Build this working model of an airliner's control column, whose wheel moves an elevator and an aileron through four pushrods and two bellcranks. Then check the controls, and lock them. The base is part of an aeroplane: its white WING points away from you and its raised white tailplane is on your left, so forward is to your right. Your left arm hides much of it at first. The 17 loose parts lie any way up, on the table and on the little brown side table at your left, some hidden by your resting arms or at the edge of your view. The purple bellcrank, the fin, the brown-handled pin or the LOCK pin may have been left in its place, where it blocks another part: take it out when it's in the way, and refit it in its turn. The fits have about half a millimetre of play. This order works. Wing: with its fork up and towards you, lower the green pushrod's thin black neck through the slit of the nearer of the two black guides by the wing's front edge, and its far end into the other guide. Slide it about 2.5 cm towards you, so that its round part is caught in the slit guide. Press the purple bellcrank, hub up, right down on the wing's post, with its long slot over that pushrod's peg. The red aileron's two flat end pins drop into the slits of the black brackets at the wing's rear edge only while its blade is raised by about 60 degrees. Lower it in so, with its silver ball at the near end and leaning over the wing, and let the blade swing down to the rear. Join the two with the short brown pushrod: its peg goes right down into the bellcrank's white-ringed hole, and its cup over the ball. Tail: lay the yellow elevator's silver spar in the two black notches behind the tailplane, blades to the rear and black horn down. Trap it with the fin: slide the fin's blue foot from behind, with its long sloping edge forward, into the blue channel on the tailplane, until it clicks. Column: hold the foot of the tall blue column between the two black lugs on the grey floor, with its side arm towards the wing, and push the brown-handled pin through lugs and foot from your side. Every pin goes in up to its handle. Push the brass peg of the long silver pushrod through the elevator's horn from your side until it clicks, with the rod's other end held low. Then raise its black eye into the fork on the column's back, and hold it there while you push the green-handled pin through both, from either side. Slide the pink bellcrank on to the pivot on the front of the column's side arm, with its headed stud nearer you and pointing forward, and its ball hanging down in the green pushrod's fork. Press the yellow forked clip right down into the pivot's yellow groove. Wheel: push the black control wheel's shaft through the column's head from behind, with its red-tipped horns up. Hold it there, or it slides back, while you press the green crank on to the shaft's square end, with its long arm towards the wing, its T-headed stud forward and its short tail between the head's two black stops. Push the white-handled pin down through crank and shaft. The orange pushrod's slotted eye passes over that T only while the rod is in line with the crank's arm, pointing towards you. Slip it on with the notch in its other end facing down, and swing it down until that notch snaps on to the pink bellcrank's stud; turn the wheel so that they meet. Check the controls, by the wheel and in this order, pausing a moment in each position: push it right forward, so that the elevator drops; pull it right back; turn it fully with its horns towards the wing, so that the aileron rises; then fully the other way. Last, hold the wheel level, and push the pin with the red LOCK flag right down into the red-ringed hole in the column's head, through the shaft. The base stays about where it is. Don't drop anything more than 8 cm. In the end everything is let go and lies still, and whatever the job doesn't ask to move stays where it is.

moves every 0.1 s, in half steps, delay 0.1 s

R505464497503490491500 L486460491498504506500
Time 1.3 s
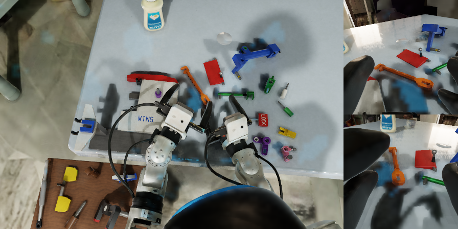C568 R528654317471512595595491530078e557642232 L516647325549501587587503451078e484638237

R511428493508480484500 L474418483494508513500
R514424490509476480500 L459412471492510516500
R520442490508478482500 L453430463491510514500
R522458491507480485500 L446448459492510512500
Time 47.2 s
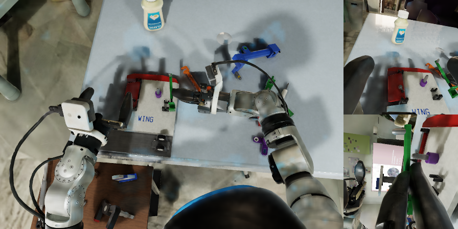C568 R501647323405520524524596514006e558626274 L471629318523515596594469482078e455631228

L556532508473488485500e525510527
L561532501474492489500e527508526
L565532496475494492500e527508526
L564530492474496495500e525506525
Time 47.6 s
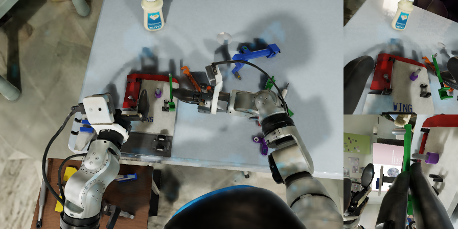C568 R501647323405520524524596514006e558626274 L478635319517528595592461495078e458633232

L565526488475498498500e525504525
L565522484476502502500e525504525
L561520481477504505500e526504523
L560516478481506506500e525502521
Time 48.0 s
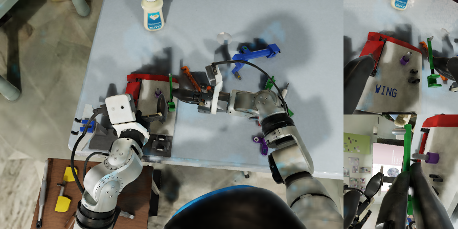C568 R501647323405520524524596514006e558626274 L487641316514542589591460505078e463634236

L556512477483506507500e523502518
L552508477487506508500e521500518
L548504478488508511500e521500518
L543502479490508509500e520498517
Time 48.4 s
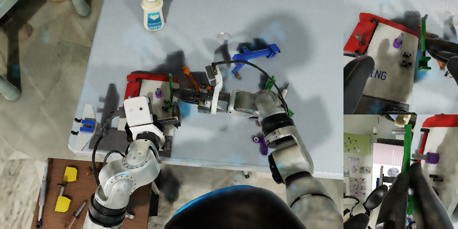C568 R501647323405520524524596514006e558626274 L493644312512553584593465509078e466634238

L540498482492508510500e518498515
L535498484495508509500e514498513
L532496486496508507500e513498511
L527496490498508506500e512498508
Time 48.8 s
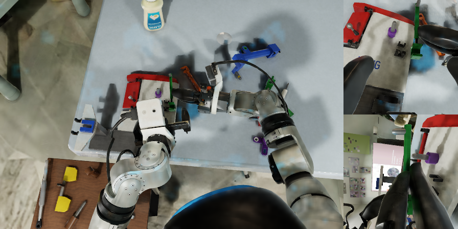C568 R501647323405520524524596514006e558626274 L497646309510559580595471510078e469634240

L523492493499508502500e508498507
L518492496502506501500e506498506
L516492497
L515492499
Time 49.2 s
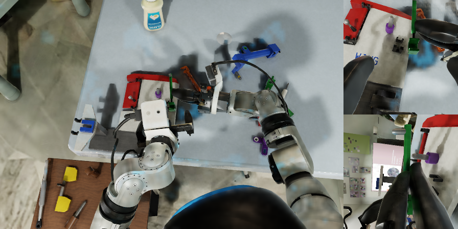C568 R501647323405520524524596514006e558626274 L498646308510560579596473509078e469634241

L515494499
L513492500
L510494501
L506496500
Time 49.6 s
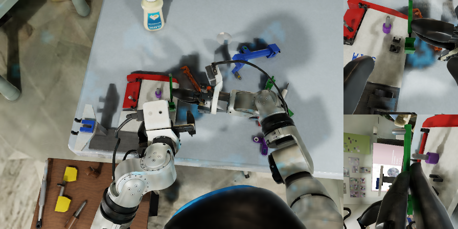C568 R501647323405520524524596514006e558626274 L500645308511560579596472508078e470634241

L504498499
hold
hold
hold
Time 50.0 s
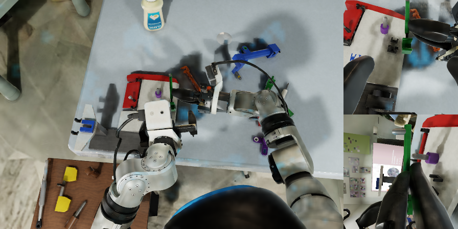C568 R501647323405520524524596514006e558626274 L500645308512560579596472507078e470634241

L500500500500500500460
L500500500500500500460
L500500500500500500462
L500500500500500500480
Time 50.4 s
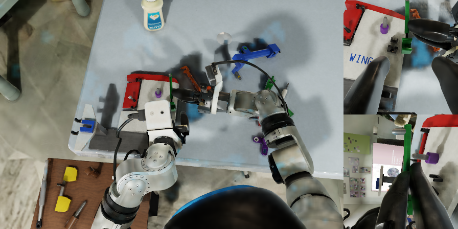C568 R501647323405520524524596514006e558626274 L500645308512560579596472507039e470634241

L500500500500500500492
hold
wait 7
L499504508
L501510515497500501500
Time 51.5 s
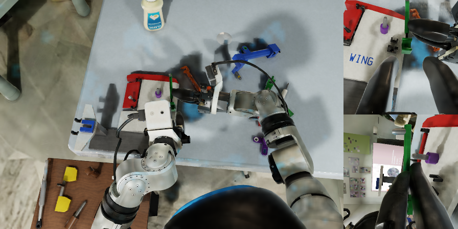C568 R501647323405520524524596514006e558626274 L501645308512559579596472506025e470634241

L497516520
L497518520
L497518520499500502500
L497516520
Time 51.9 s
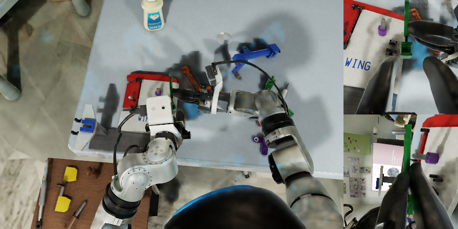C568 R501647323405520524524596514006e558626274 L501647311513560579596472506025e470633243

L497516520
L496514518497500501500
L497512514
L499510515
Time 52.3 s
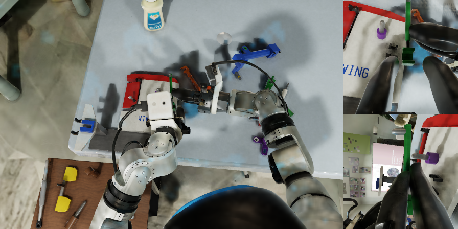C568 R501647323405520524524596514006e558626274 L501650314513561578596473505025e470632244

L499510515
L499510515
L497506509
L496502505
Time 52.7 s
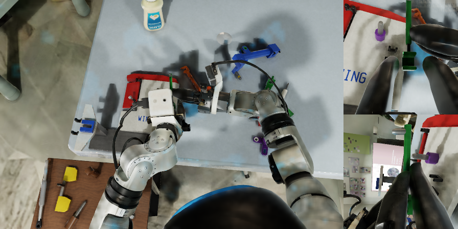C568 R501647323405520524524596514006e558626274 L501652316513561578596473506025e471632245

L497500503
L497500503
L497500503
L497498503
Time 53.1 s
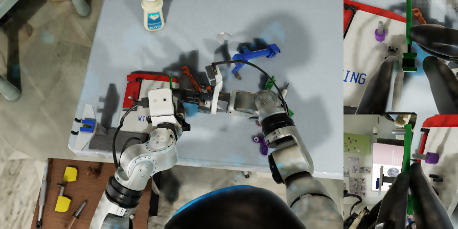C568 R501647323405520524524596514006e558626274 L501652316513561578596473506025e471632245

hold
hold
L497500501499500502475
L497500501500500500475
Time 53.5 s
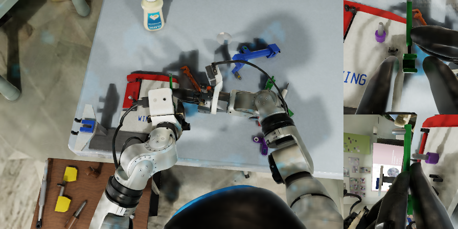C568 R501647323405520524524596514006e558626274 L501652316512561578596473506019e471632245

L502500501500500500486
L500500500500500500486
L501500498500500500487
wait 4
R499500497500500500514
R499500497500500500510
R500500500499500502507
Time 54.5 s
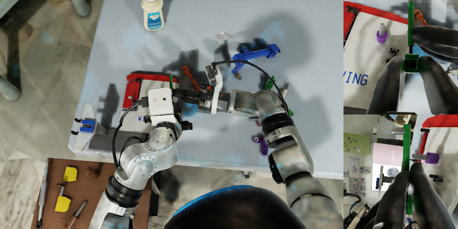C568 R501647323405520524524596514012e558626274 L501651316512561578596474506014e471632245

hold
hold
hold
R508500496
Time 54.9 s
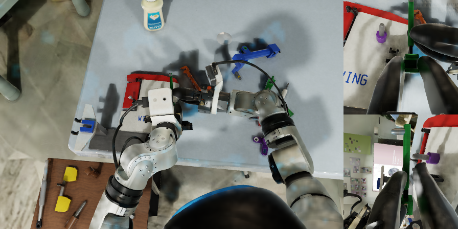C568 R501647323405519524523596513016e558626274 L501651316512561578596473506014e471632245

R515498494
R527494494
R531490496
R529490495
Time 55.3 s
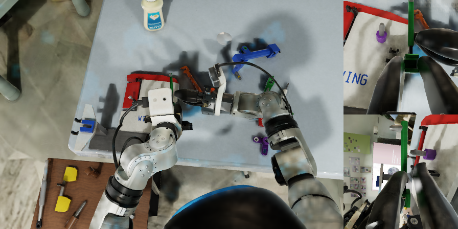C568 R504647322405520524524596513016e560627273 L501652316512561578596473506014e471632245

R518492496
R517492499
R517494499
R520492498
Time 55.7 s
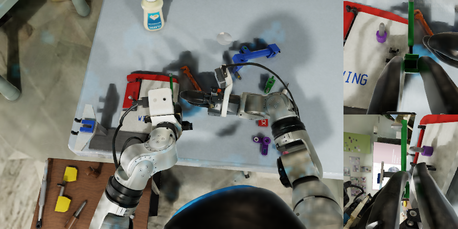C568 R507647321405520524524596513016e563627272 L501652316512561578596473506014e471632245

R520492496
R520492498
R517492499
R513494500
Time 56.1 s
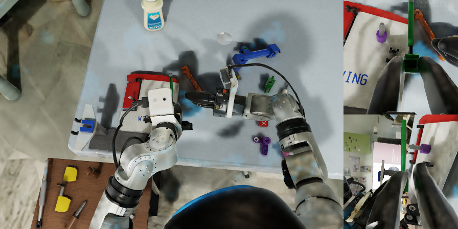C568 R510646320405520524524596513016e564627271 L501652316512561578596473506014e471632245

R508494501
R506496502
R506496502
R506496502
R506496502
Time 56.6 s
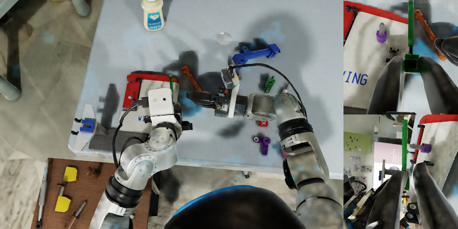C568 R511646320405520524523596513016e565627271 L501652316512561578596473506014e471632245

R504496501
hold
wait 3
L496504499496504505490
L492508497492508512490
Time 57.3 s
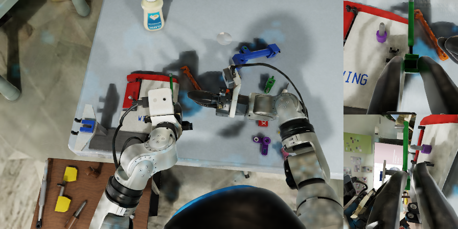C568 R511645320405519524523596513016e565627271 L501652316512561578596474506014e470631246

L484514497489516520490
L476518496485518525490
L479518495486518523490
L485514495487516519490
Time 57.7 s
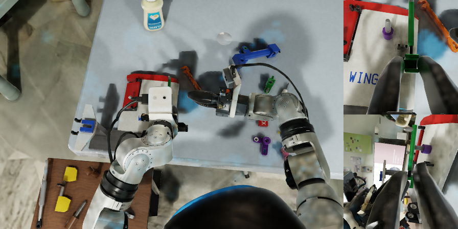C568 R511645320405519524523596513016e565627271 L498654315511568573599485499014e468629248

L489508496492510512490
L494502500495506509490
hold
L497496503
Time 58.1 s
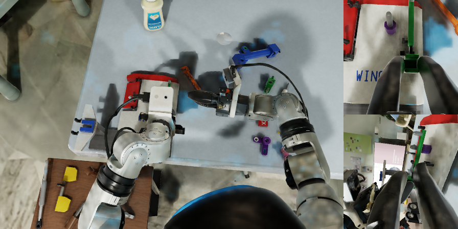C568 R511645320405519524523596513016e565627271 L497656314510572568599492494014e467627249

L497496503
L497496503
L497496503
hold
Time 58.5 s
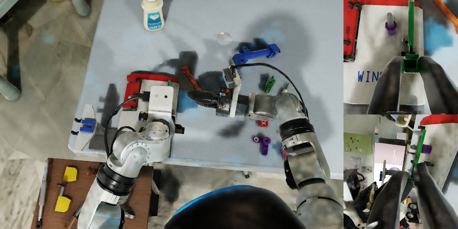C568 R511645320405519524523596513016e565627271 L497656315510572568599492494014e467626250

hold
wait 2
L498504499
L496510499501500498490
L496514499
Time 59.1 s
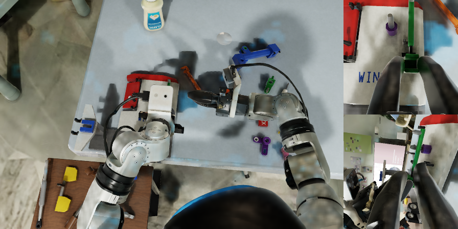C568 R511645320405519524523596513016e565627271 L496656315511572568599492493014e467626250

L498514499
L498512499
L498512499
L499514497
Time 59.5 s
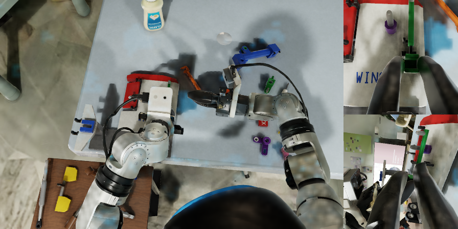C568 R511645320405519524523596513016e565627271 L497658315512572568599491493014e466627249

L496514499
L499516497
L496516499
L497516497
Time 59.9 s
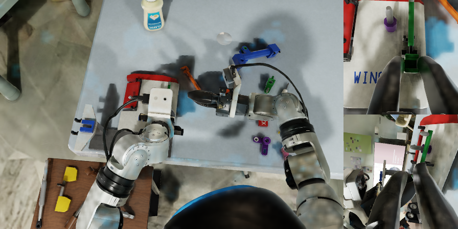C568 R511645320405519524523596513016e565627271 L496659315511572569599491493014e466627248

L499518496
L499512497
L499510497
L499506497
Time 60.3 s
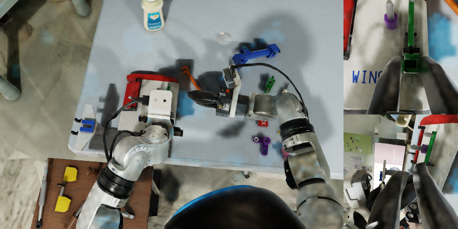C568 R511645320405519524523596513016e565627271 L496661315511572569599491493014e466628248

L499506497
L499506497
L499506497
L501504498
hold
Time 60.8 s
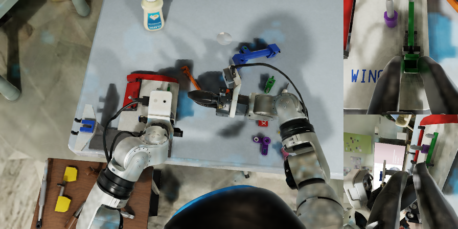C568 R511645320405519524523596513016e565627271 L496662314511572568599491493014e466628248

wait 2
L500500494
L500500487499500504490
L500500487
L499500485
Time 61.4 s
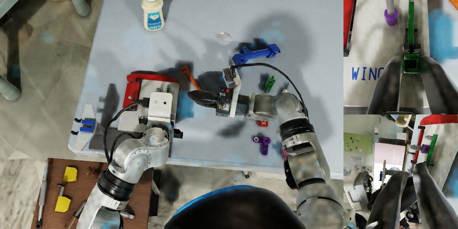C568 R511645320405519524523596513016e565627271 L496662313510572569600493493014e466629247

L499500483500500500490
L499498485
L499498485
L499500485
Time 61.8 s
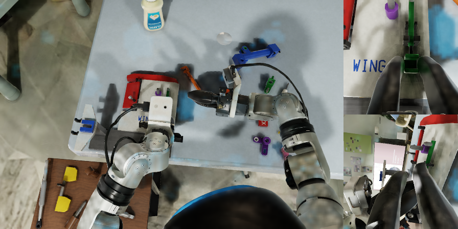C568 R511645320405519524523596513016e565627271 L496662311509572569600493494014e466630245

L500500487
L499500485
L498500482
L499500483
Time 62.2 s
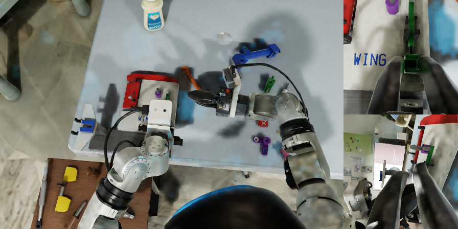C568 R511645320405519524523596513016e565627271 L495662309509572569600493494014e465630244

L499500485
L498500482
L499500485
L499500489
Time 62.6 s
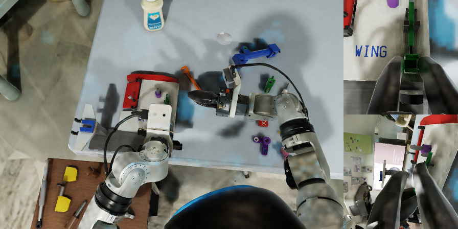C568 R511645320405519524523596513016e565627271 L495661307509572569600493494014e465631242

L500500500500500500490
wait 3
L501500496
L503500492497500501490
L503500492
L500500494
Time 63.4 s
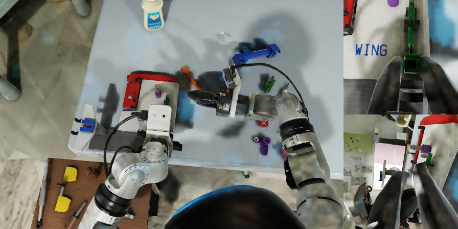C568 R511645320405519524523596513016e565627271 L495661307509572569600493494014e465632242

L500500500500500500490
hold
hold
hold
L501500496
L503502492498502499490
L502502494
L500500500500500500490
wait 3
L500500500500500500514
L500500500500500500508
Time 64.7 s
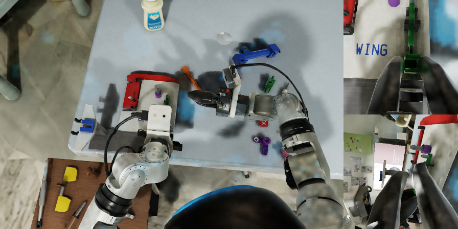C568 R511645320405519524523596513016e565627271 L495661307508572569600493495016e465632242

L500500500500500500505
hold
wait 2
L500494494
L499488489
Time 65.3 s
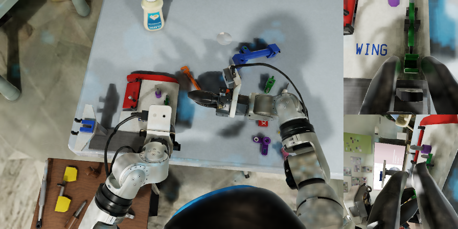C568 R511645320405519524523596513016e565627271 L495661306508572569600494495022e465632242

L499476478
L497468472
L496464467
L496464467
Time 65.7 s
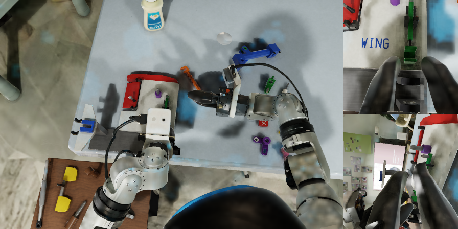C568 R511645320405519524523596513016e565627271 L495657303508572569600494495022e465632240

L499476478
L499490489
hold
hold
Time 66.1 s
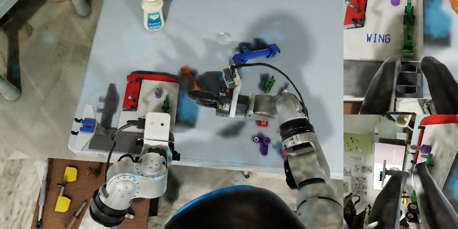C568 R511645320405519524523596513016e565627271 L494654300508571569600494495022e464633240

hold
R503508505504504493520
R506516508509506486520
R511526518519514475511
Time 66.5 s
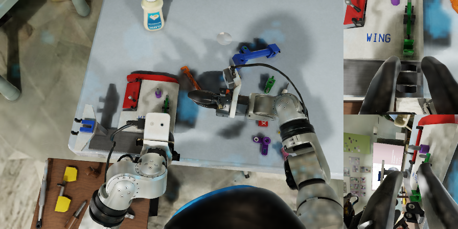C568 R512646321406521526525596514030e566627270 L494654299508572569600494495022e464633240

R515534524526520467500
R521532530531526464500
R524524536532530462500
R530510536533536465500
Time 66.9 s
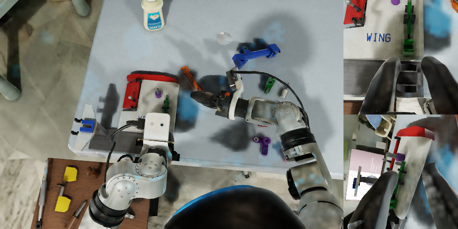C568 R515652324415535540546586522035e567630265 L494654299508572569600493495022e464633240

R535498535534540467500
R544482527534546469500
R550472521534550469500
R560472497532554467500
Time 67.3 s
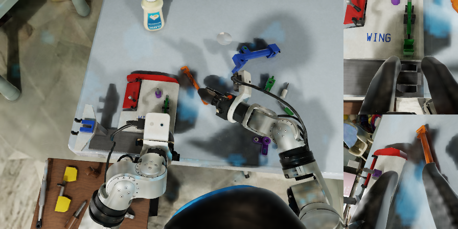C568 R522653327436541564567571522035e568635256 L494654299508572569600493495022e464633240

R566478480532556462500
R565482463532550456500
R562486455530542449500
R565488444527536446500
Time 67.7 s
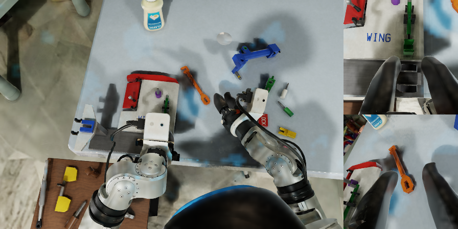C568 R533651321469541586587549507035e568639242 L494654299508572569600493495022e464633240

R570488437523532444500
R573490428517526443500
R571496421513520443500
R566500410506518451500
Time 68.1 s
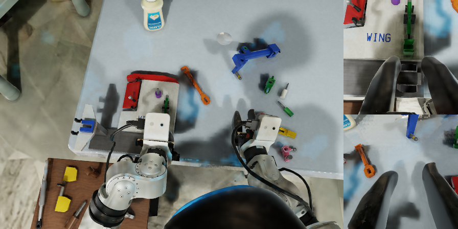C568 R546652308500538592598516493035e571636227 L494654299508572569600493495022e464633240

R559500406503518461500
R543498417499520478500
R530502430497520491500
R519500451499516497500
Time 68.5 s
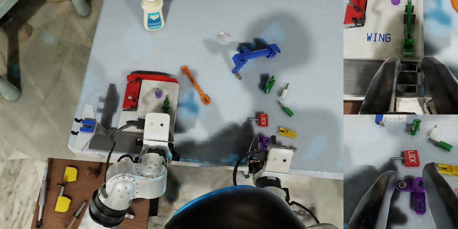C568 R556653293519538591598495482035e573629214 L494654299508572569600493495022e464633240

R512500464499512497500
R504498480501506498500
R502498488
R499498491
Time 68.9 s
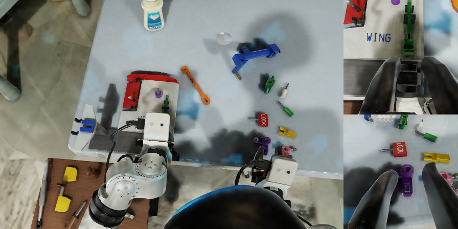C568 R558653288525538589597495476035e571626209 L494654299508572569600493495022e464633240

R499500491
R499500491
R501500492
R500500494
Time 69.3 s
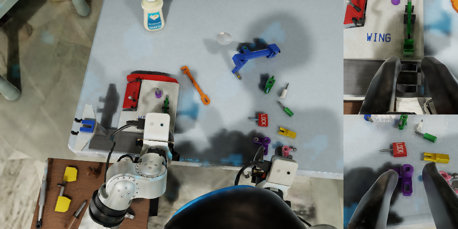C568 R558653288525538589597494475035e571626209 L494654299508572569600493495022e464633240

hold
hold
hold
hold
